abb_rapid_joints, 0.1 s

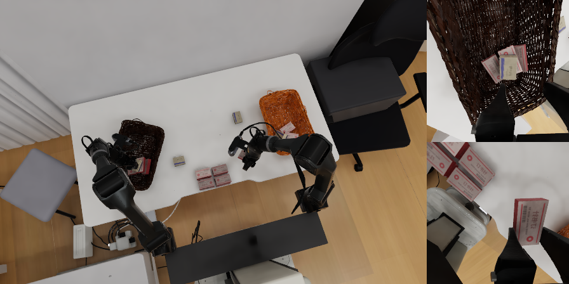R joints 39 106 -46 0 32 -10, 218 -126 126, -2 2 -100, 71 -70 -2, 38. L joints 20 118 -72 -16 57 63, 329 373 136, -10 -24 -96, -57 -78 26, 62. Camera -56 113 1428, 28 -8 -96, -26 -97 0
T_ROB_R: MoveAbsJ [38.7,105.9,-46.1,0.3,32.5,-9.9], vmax, fine, tool0;
T_ROB_R: g_MoveTo 38.4;
T_ROB_L: MoveAbsJ [20.4,118.0,-71.6,-16.2,57.2,62.9], vmax, fine, tool0;
T_ROB_L: g_MoveTo 61.5;

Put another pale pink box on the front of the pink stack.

T_ROB_R: MoveAbsJ [51.6,113.7,-52.6,-8.5,30.0,-14.9], vmax, fine, tool0;
T_ROB_R: g_MoveTo 0.0;
T_ROB_L: MoveAbsJ [21.7,117.7,-72.2,-15.1,56.2,65.4], vmax, fine, tool0;
T_ROB_L: g_MoveTo 61.4;
